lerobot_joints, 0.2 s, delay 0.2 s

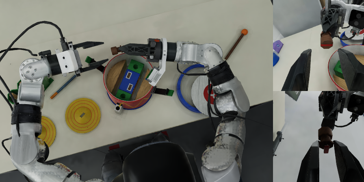R joints -59 -41 21 22 -49 -57 -5, 351 -2 246, 29 95 9, -34 2 94, 18. L joints -81 61 -68 31 -71 -22 -67, 348 55 251, 10 -97 -20, -93 -2 -37, 37. Camera 86 30 932, 21 -5 -98, -24 -97 0
{"right_j1.pos": -58.9, "right_j2.pos": -41.2, "right_j3.pos": 21.3, "right_j4.pos": 22.3, "right_j5.pos": -48.7, "right_j6.pos": -57.0, "right_j7.pos": -4.6, "right_grip.pos": 22, "left_j1.pos": -80.9, "left_j2.pos": 60.6, "left_j3.pos": -67.6, "left_j4.pos": 30.7, "left_j5.pos": -70.6, "left_j6.pos": -21.9, "left_j7.pos": -67.2, "left_grip.pos": 45}

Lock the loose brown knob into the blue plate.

{"right_j1.pos": -58.6, "right_j2.pos": -41.1, "right_j3.pos": 21.2, "right_j4.pos": 21.7, "right_j5.pos": -48.9, "right_j6.pos": -56.8, "right_j7.pos": -4.7, "right_grip.pos": 0, "left_j1.pos": -80.6, "left_j2.pos": 60.6, "left_j3.pos": -67.2, "left_j4.pos": 30.7, "left_j5.pos": -71.3, "left_j6.pos": -22.0, "left_j7.pos": -67.2, "left_grip.pos": 47}
